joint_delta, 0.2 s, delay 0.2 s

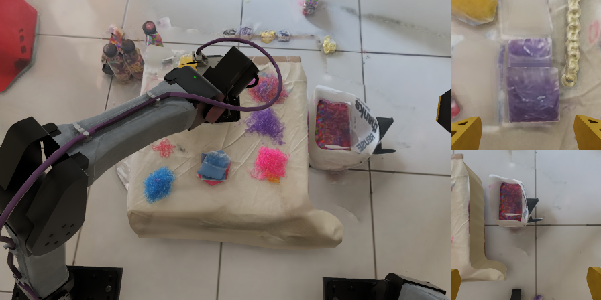R joints -13 78 97 -82 -5 -11, 278 -359 292, 45 -1 -89, -2 -100 0, 93. L joints -42 120 91 -42 -18 -43, 385 39 52, 43 4 -90, 8 -100 -1, 66. Camera 70 -11 716, 31 2 -95, 4 -100 -1

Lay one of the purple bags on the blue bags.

L499503509499491500499
